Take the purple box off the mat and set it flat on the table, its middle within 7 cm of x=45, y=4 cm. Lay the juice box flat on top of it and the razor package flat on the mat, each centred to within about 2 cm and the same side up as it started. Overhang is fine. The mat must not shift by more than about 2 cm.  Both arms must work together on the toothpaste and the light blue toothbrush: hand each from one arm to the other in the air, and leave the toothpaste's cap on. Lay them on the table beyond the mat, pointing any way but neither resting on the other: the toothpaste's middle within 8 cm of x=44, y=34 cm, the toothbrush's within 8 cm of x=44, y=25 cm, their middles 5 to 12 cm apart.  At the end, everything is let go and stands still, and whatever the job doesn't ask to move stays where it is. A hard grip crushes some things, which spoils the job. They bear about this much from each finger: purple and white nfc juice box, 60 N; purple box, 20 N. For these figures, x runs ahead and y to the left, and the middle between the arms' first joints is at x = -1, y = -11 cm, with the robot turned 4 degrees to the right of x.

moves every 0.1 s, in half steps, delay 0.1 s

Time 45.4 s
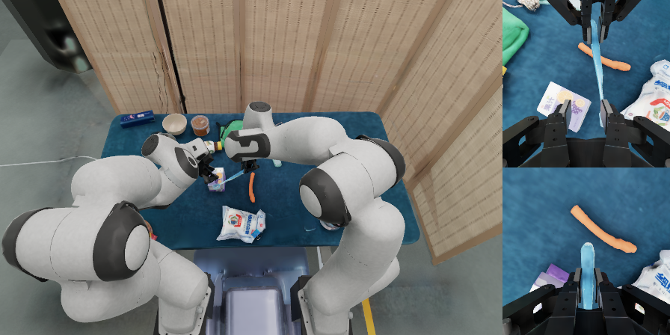C558 R498748400485598490555500417013e553620319 L469736388544587523547500411033e433612284

R493498500501510498490 L516496501500502500500
R494498499501508498490 L513498501
R496498500501508498490 L511496502
R496498500500508500490 L512496503
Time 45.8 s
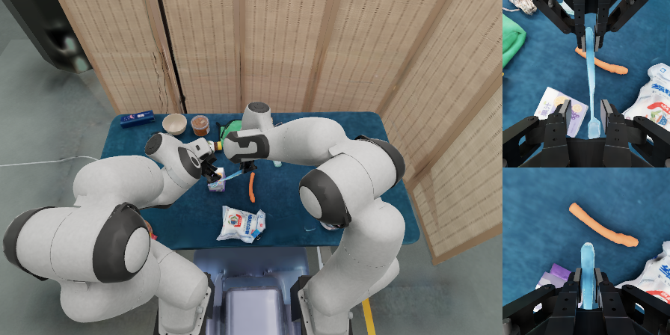C558 R497747400485598491549499413013e553620318 L472736388544587522546500411033e434612284

R494496499502508501490 L515496502500502500500
R496498500 L509498501
hold
hold
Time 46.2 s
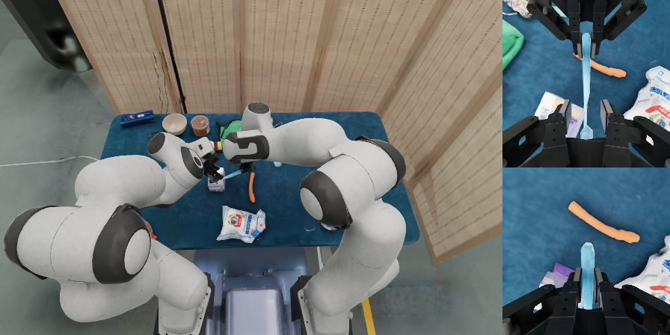C558 R496747399484598492545500411013e553620318 L474735388545587522545500411033e434612284

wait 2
L510514506
L524528510
L528536515
L524530515
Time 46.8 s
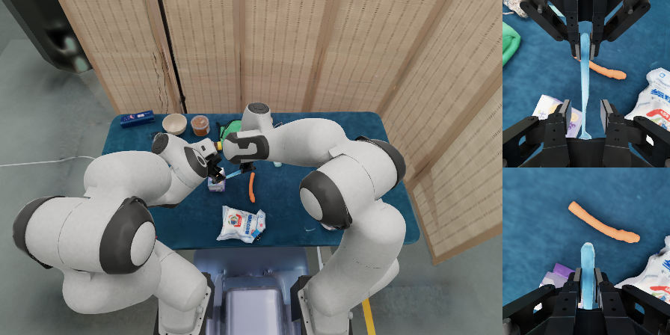C558 R496747400484598492545500411013e553620318 L477739389545587522545499411033e436611288

L510514511
L507514507
L509516505
L510518506
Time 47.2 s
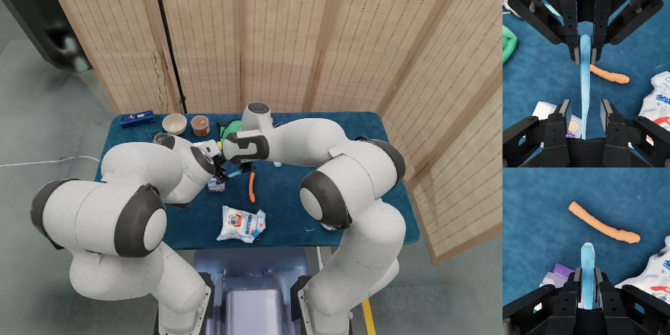C558 R496747400484598492545500411013e552620318 L480743391545587522545499411033e440611296

L507514507
L505512508
L504514505
L505510503
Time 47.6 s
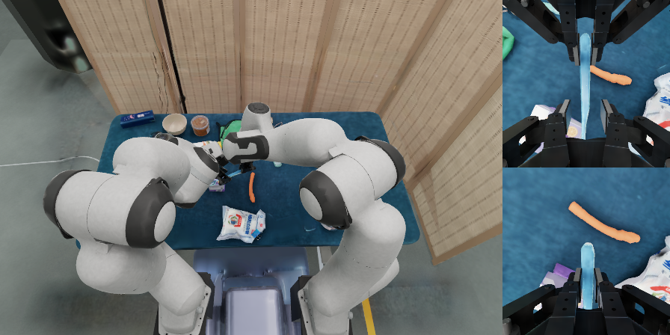C558 R496747400484598492545500411013e552620318 L481745391545587522545499411033e443612299

L504506505
L502506504
L502508504500500500467
L503506502500500500467
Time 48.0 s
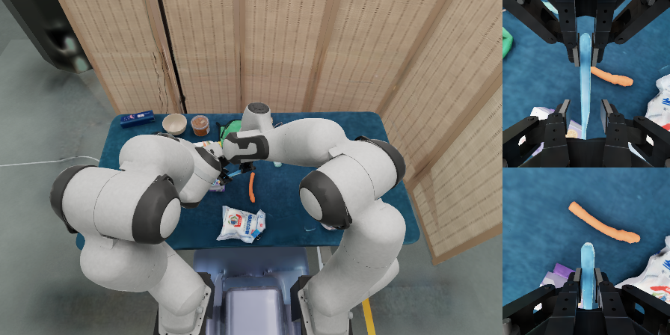C558 R496747400484598492545500411013e552620318 L482747392545587522545499411032e444612301

L501500503503500499470
L499500502503500499479
L500500500500500500489
L500500500499500502490
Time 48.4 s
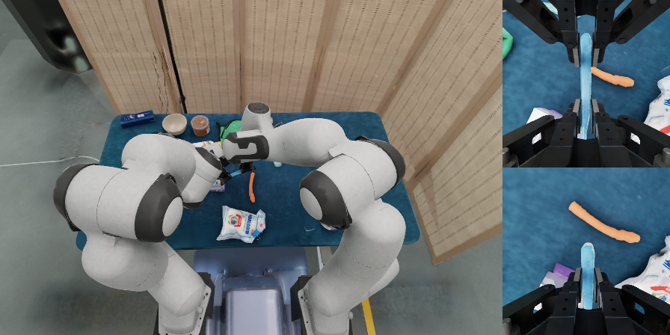C558 R496747400484598492545500411013e552620318 L482747392545586523545500411010e445612302

L500500500500500500490
L500500500500500500490
R500498500500500500518
R500498500500500500518
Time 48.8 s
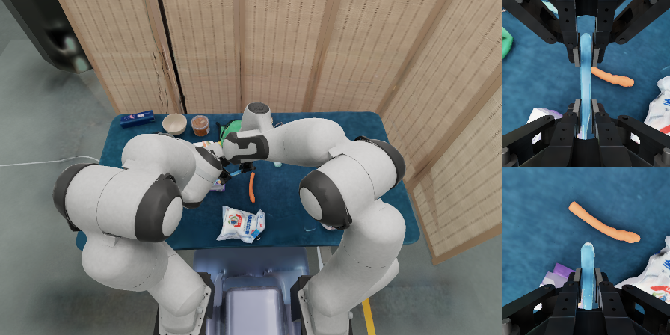C558 R496747400484598492545500411013e552620318 L482747392545587522545500411010e445612302

R500498500500500500518
R501498498498500499510
R504478500
R507458504
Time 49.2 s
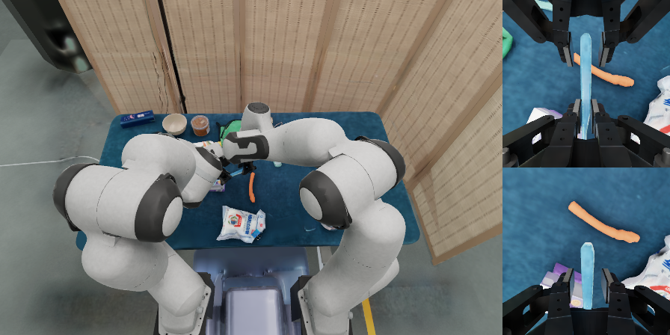C558 R496746400484598492545500411031e553619317 L482747392545587522545500411010e445612302

R515442502 L478500489
R523446497 L457500478
R534460495 L434500478501496498490
R543472491 L432500484501494498490
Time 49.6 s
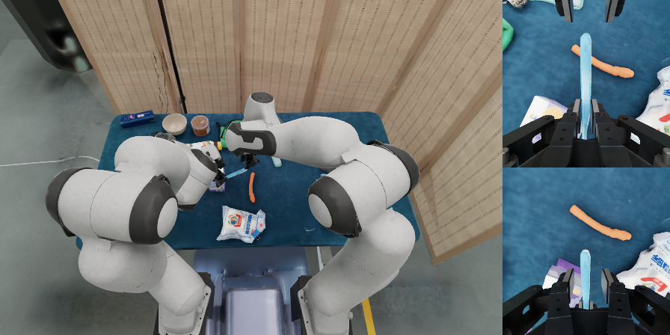C558 R499735400484598492545499411031e556617312 L476748390544587523546500411010e442612300

R545484488 L433504499500492500490
R542488488 L435504507500488500490
R535492489 L434504511501486498490
R532492489 L435506510501488498490
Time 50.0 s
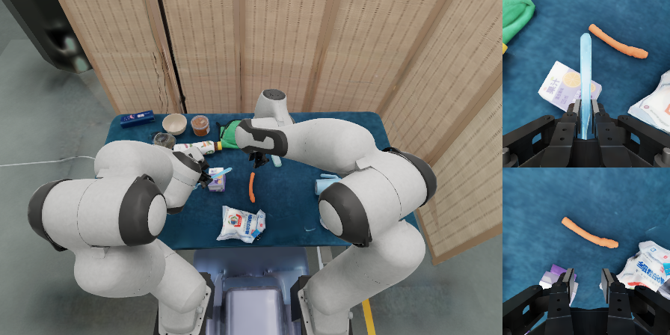C558 R508732398484598491545499411031e560614307 L462748390542587526553500415010e438612297

R529494492 L434508511500488500490
R526494492 L433508513500486500490
R523494493 L433510513500486500490
R520494494 L434512511501486498490
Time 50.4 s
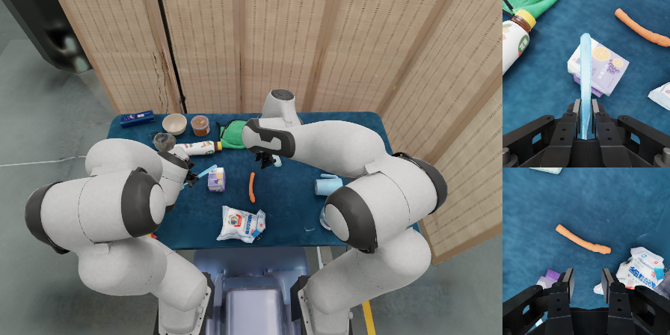C558 R513730397484598491545499411031e563613304 L447750392539587531562500422010e437612299

R512496496 L435518510501488498490
R504500498 L437524511501490498490
L440532510500492500490
L443536509
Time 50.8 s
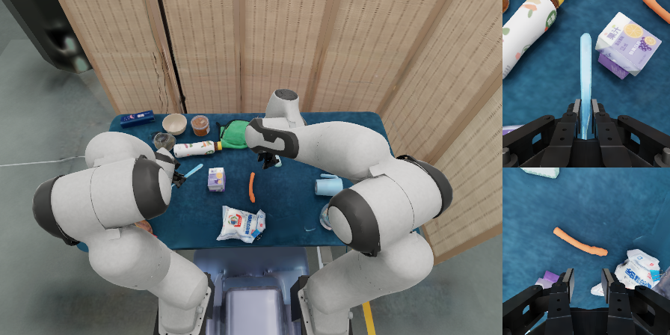C558 R515729396484598491545499411031e564613302 L433754393536587534569500428010e439613306

L447540505501496498490
L447540505501494498490
L452540506
L461536506503496499490
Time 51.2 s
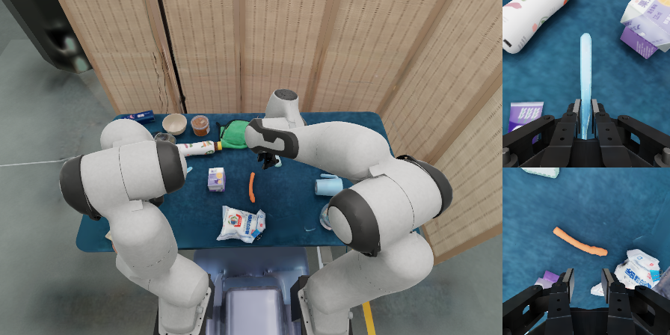C558 R515729396485598491545499411031e564613302 L422763393535587535571500430010e444616318

L478520505
L486520503
L492524505
L491528504
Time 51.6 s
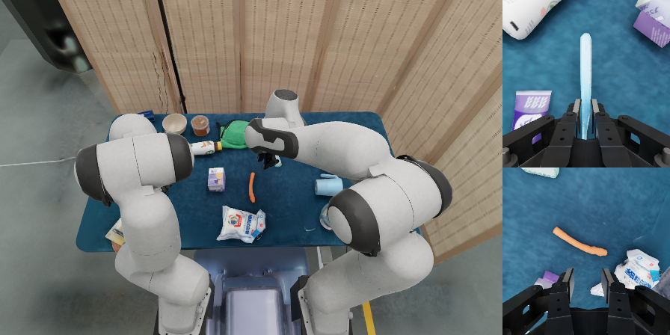C558 R515730396485598491545499411031e564613302 L418768394534587536573500431010e446620326

L495522504
L500514504e493508515
L496516502
L496514502
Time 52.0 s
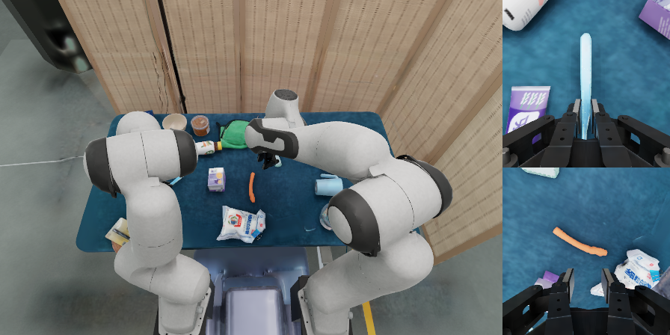C558 R515730396485598491545499411031e564613302 L417772394535587536573500431010e447623332

L500512504
L502514504
L499516502
L498512503
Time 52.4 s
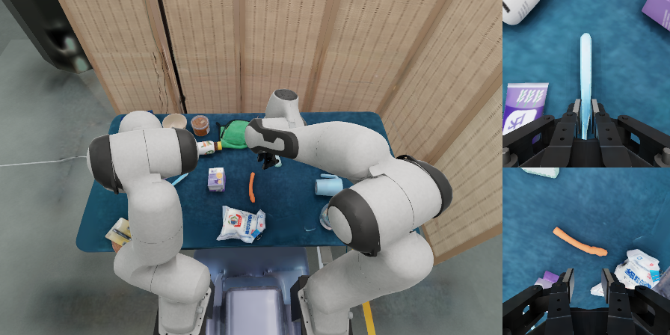C558 R515730396485598491545499411031e563613302 L417775394534587536573500431010e447624334

L500504504
hold
hold
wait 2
L499498502500500500524
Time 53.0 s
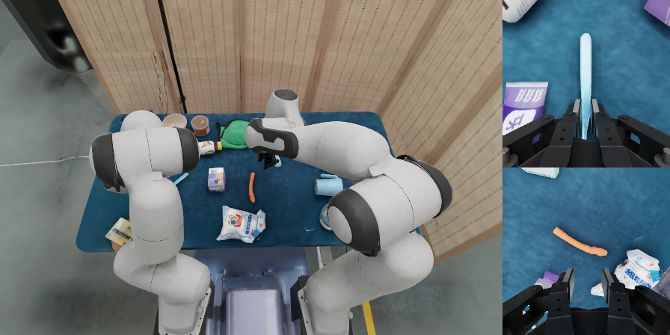C558 R515730396485598491545499411031e563613302 L417776394534587536573500431010e447625335

L499498502500500500524
L500498500500500500524
L500498500500500500514
L496480495500500500505
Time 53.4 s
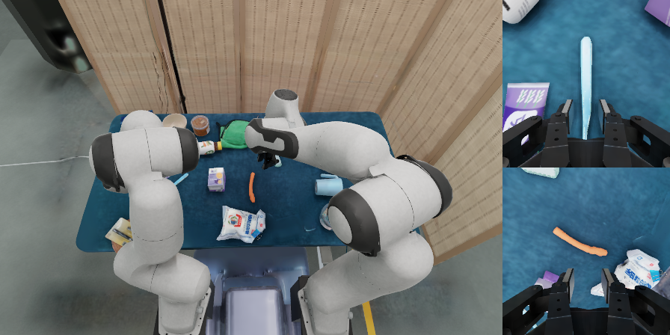C558 R515730396485598491545499411031e563613302 L416776394534586537573500431035e446624333

L494460491
L488432485
L486420480
L488416478
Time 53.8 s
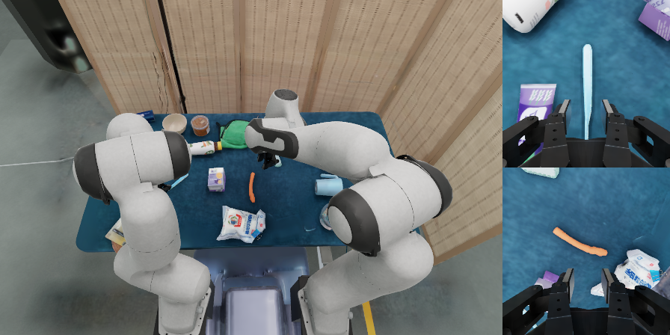C558 R515730396485598491545499411031e563613302 L414766393534586537573501431034e443619324

L488416478
L486418480
L486418480
L488436481
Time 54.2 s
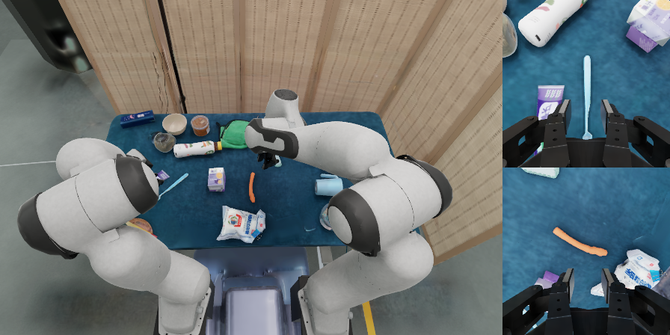C558 R515730396485598491545499411031e563613302 L411748390534586537573501431034e433613299

L492452483
L500482493
L503496499
L503504499
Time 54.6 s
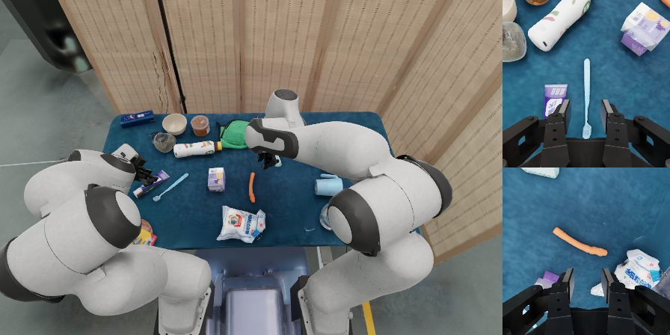C558 R515730396485598491545499411031e563613302 L409739387534586537573501431034e430613284

hold
hold
hold
hold
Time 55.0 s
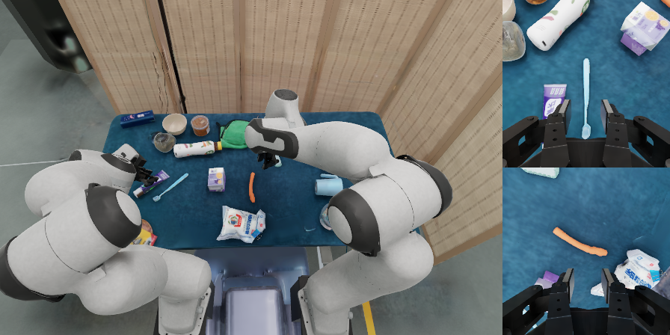C558 R515730396485598491545499411031e563613302 L410740387534586537573500431034e430612284

hold
hold
hold
hold
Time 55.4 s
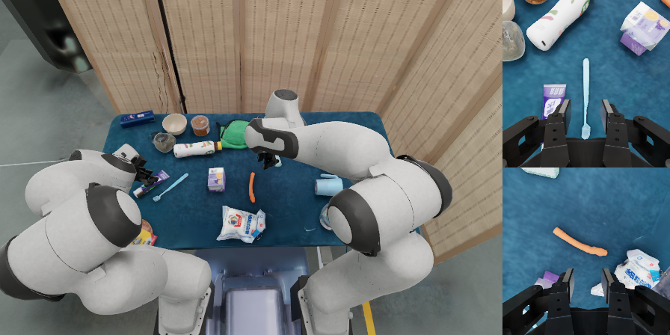C558 R515730396485598491545499411031e563613302 L410740387534586537573500431034e430612284

hold
hold
hold
hold
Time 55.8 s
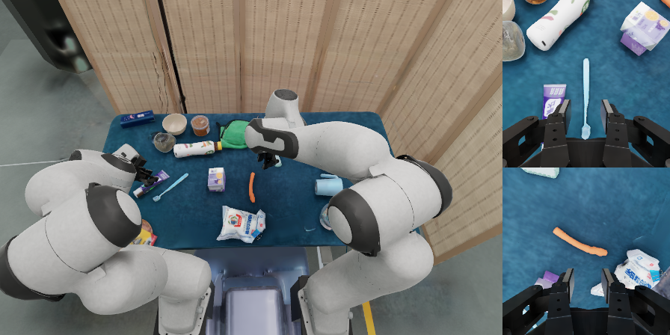C558 R515730396485598491545499411031e563613302 L410740387534586537573500431034e430612285

done
